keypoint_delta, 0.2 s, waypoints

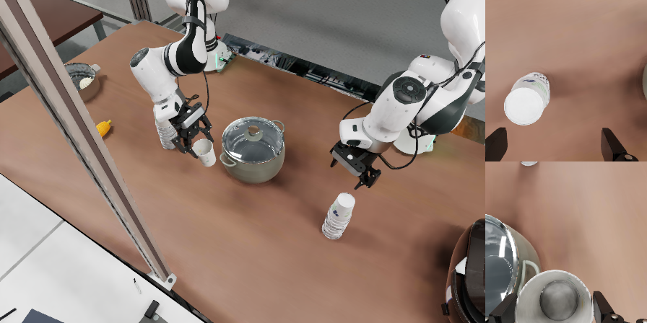R -137 860 711, 44 87 -20, -63 14 -76, 75. L 299 806 557, -13 99 6, -63 -13 76, 89. Camera 1090, 0 80 61, 100 1 0

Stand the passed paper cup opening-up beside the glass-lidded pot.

R508534479435528472490502528 L500532474528515493531489481
